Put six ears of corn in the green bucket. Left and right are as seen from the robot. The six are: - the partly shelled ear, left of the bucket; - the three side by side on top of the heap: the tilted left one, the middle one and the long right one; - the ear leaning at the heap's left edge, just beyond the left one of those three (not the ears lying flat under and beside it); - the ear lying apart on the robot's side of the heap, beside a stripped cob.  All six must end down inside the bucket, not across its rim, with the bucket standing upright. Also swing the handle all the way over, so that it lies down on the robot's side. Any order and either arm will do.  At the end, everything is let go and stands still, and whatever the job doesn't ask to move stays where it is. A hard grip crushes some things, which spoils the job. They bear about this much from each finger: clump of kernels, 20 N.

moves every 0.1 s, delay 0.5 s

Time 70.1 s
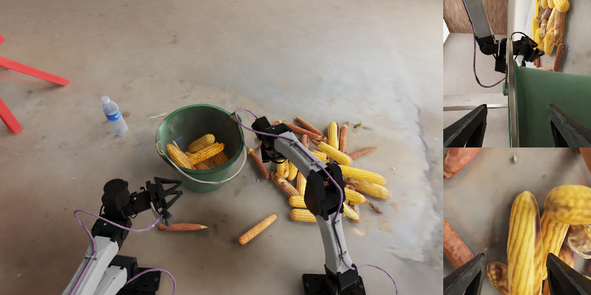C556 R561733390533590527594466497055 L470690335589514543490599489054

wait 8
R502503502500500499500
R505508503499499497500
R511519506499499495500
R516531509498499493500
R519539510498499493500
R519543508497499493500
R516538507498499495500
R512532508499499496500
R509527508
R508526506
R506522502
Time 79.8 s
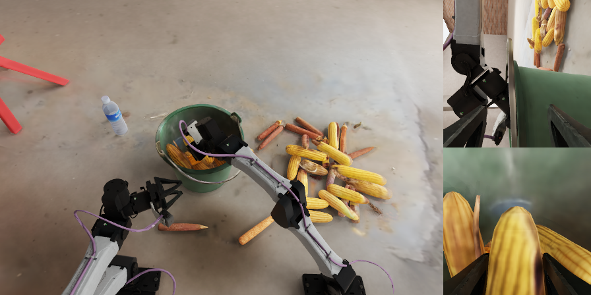C556 R474711391445567550568500574047 L470690335589514543490599489054

R497499500498500503516
R498500500498500502512
hold
R499504498
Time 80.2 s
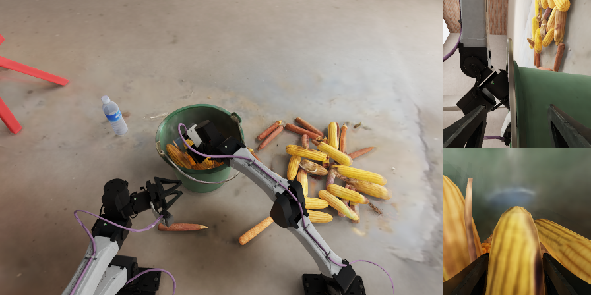C556 R473717390446570548567501574047 L470690335589514543490599489054

R501509498
R504507495497499498500
R507503493497499497500
R514487487497499497500
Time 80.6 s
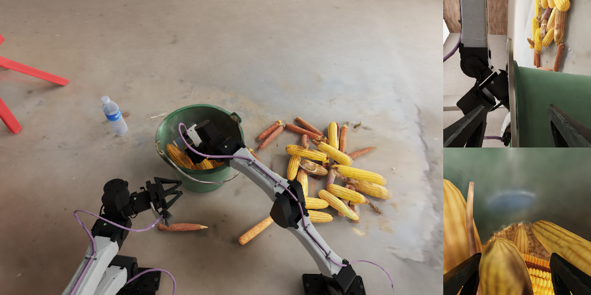C556 R473716390445568548567502574061 L470690335589514543490599489054

R520466481498499498500
R531439475
R537412473502499503500
R544405470504499504500
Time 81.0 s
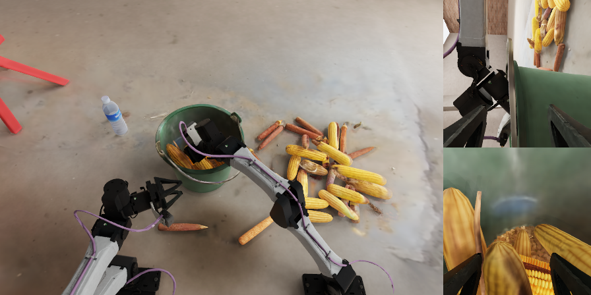C556 R472715390444568547567504574061 L470690335589514543490599489054

R552413467503500503500
R556434463
R556449461
R549464464500500497500
